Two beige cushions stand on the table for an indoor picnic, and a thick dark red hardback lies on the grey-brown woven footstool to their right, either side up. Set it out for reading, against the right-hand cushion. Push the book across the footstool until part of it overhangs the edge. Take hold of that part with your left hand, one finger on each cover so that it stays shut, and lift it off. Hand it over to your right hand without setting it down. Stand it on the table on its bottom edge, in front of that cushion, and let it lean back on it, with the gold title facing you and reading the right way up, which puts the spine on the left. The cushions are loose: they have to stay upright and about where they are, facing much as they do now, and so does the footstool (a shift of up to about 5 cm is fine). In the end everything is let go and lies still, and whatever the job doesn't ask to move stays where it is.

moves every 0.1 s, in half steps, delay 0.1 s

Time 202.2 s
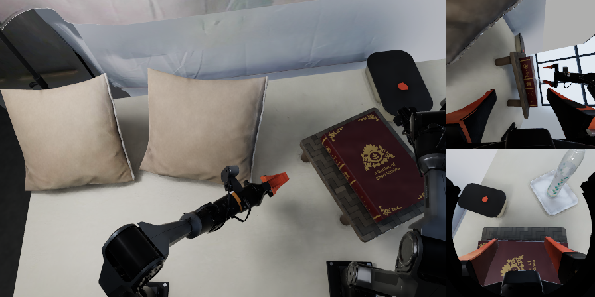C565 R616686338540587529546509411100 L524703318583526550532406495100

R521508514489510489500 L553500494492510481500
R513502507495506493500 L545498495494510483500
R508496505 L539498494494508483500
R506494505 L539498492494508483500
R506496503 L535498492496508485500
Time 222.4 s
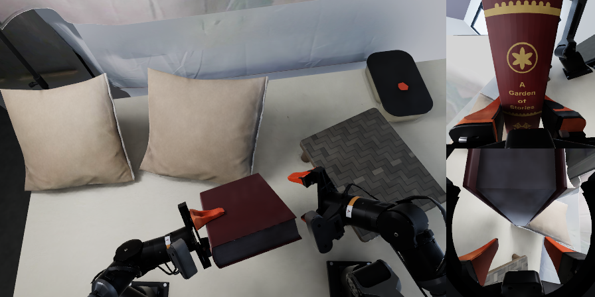C565 R531671296439570538470435570100 L492674284592503540529565430051

R453470449492478521500
R453468449491478523500
R455468449494478521500
R457468451494478521500
R472480465495484513500
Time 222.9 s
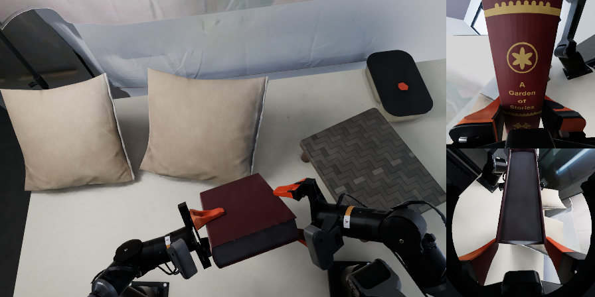C565 R521665286424560525471434570100 L492674284592503540529565430051

R477482473497488512500
R479486474497488510500
R479486476497488510500
R480486480497492510500
R484488484497494508500
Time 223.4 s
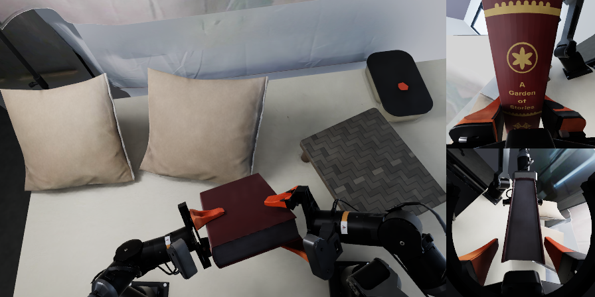C565 R516662280418555516470434569100 L492674284592503540529565430051

R485490488497494508500
R487492489497494508500
R485492488497494506500
R487496489498494504500
R490498495
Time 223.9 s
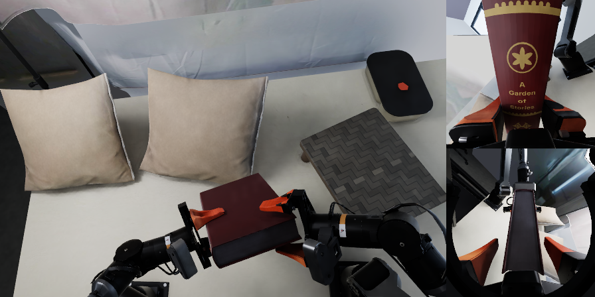C565 R514660278415551512470434569100 L492674284592503540529565430051

R494500499
R496502502
R496502504
R498502504
R498502504
hold
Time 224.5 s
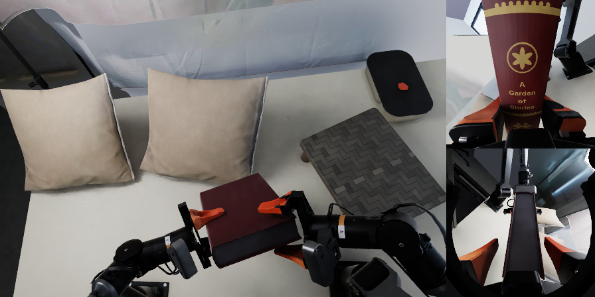C565 R513659277414550511470434568100 L492674284592503540529565430051

hold
hold
hold
hold
R500500500500500500460
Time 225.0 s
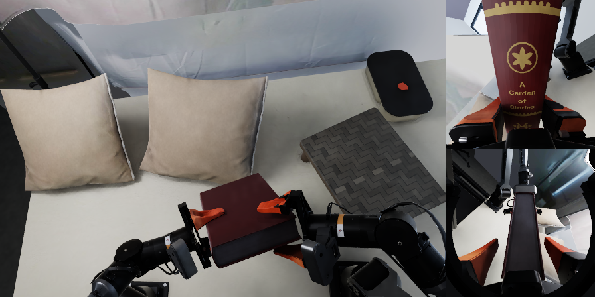C565 R513660277414550510470434569100 L492674284592503540529565430051

R500500500500500500460
R500500498500500500460
R500500500500500500460
R500502498498500500460
R500502498500500500460
